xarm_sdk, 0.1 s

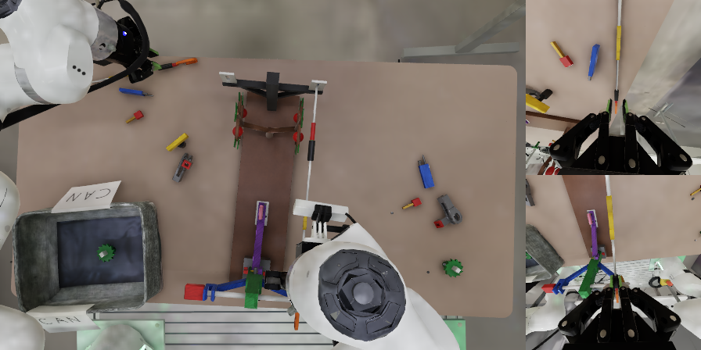R 285 -58 237, -24 6 -97, -9 -100 -4, 11. L 738 254 58, 7 -26 -96, 98 19 2, 26. Camera 455 -8 852, 2 2 -100, -1 -100 -2
right.set_servo_cartesian([284.7, -57.9, 236.8, -177.6, 14.0, -4.4])
right.set_gripper_position(102)
left.set_servo_cartesian([737.8, 254.2, 57.6, 178.7, 15.7, 100.7])
left.set_gripper_position(251)

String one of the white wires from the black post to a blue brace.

right.set_servo_cartesian([286.2, -59.4, 236.6, -177.2, 13.3, -4.3])
right.set_gripper_position(4)
left.set_servo_cartesian([737.9, 254.5, 57.8, 178.7, 15.7, 100.7])
left.set_gripper_position(254)
